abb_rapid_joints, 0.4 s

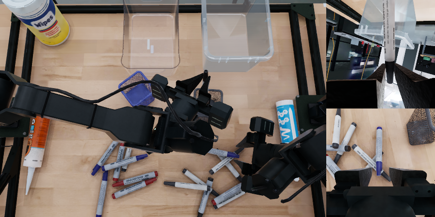R joints 36 83 44 -35 19 -135, -117 -199 63, 9 40 -91, 97 -22 0, 35. L joints -10 123 98 -12 -63 132, 48 -90 213, 79 -54 -28, 49 84 -23, 12. Camera -147 8 773, 22 0 -98, -1 -100 0
T_ROB_R: MoveAbsJ [35.7,82.8,43.8,-34.7,18.7,-134.7], vmax, fine, tool0;
T_ROB_R: g_MoveTo 35.4;
T_ROB_L: MoveAbsJ [-10.1,123.0,98.4,-12.4,-62.9,132.2], vmax, fine, tool0;
T_ROB_L: g_MoveTo 12.3;

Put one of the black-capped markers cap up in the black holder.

T_ROB_R: MoveAbsJ [35.3,84.3,43.7,-33.4,18.0,-134.6], vmax, fine, tool0;
T_ROB_R: g_MoveTo 34.4;
T_ROB_L: MoveAbsJ [-10.2,126.5,91.8,-2.4,-62.7,132.0], vmax, fine, tool0;
T_ROB_L: g_MoveTo 0.0;
